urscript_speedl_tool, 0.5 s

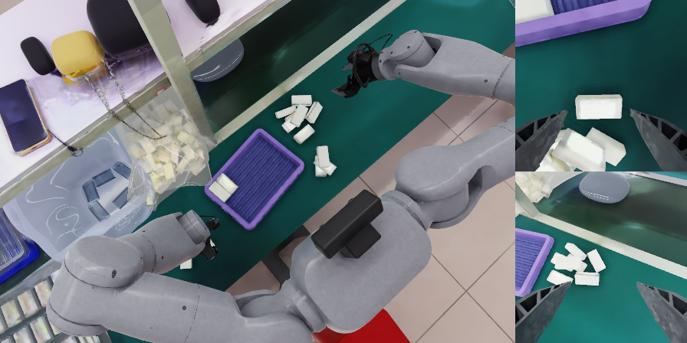R 252 898 504, -48 84 24, 46 1 89, 82. L -170 1039 31, 0 100 0, 62 0 -78, 81. Camera 1089, 0 97 23, 100 0 0

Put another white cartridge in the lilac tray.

speedl(in_tool([0.000, 0.000, 0.000, 0.00, 0.00, 0.00]), a=5) # right
rq_move(2) # right
speedl(in_tool([0.000, 0.000, 0.036, 0.00, 0.00, 0.00]), a=5) # left
rq_move(1) # left
